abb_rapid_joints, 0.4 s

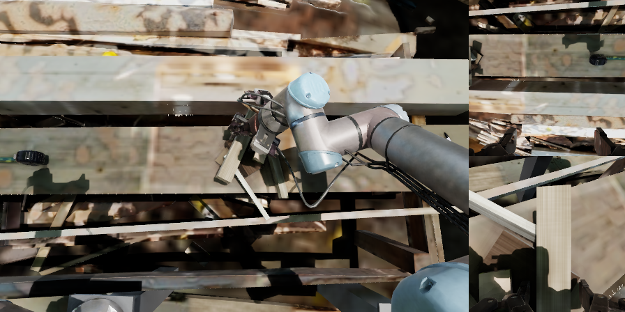R joints 108 -56 106 -143 -63 44, 491 40 736, -10 43 -90, 43 83 36, 61. L joints 73 -126 111 -102 -83 -16, 371 446 1173, 48 -1 -88, -2 100 -2, 88. Camera 261 47 1548, 23 2 -97, 2 -100 -1
T_ROB_R: MoveAbsJ [107.8,-55.9,106.2,-142.6,-63.2,43.5], vmax, fine, tool0;
T_ROB_R: g_MoveTo 60.7;
T_ROB_L: MoveAbsJ [72.9,-126.4,111.4,-102.1,-82.6,-15.9], vmax, fine, tool0;
T_ROB_L: g_MoveTo 87.6;

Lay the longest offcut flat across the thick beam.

T_ROB_R: MoveAbsJ [108.1,-55.5,106.2,-142.9,-63.6,43.8], vmax, fine, tool0;
T_ROB_R: g_MoveTo 20.2;
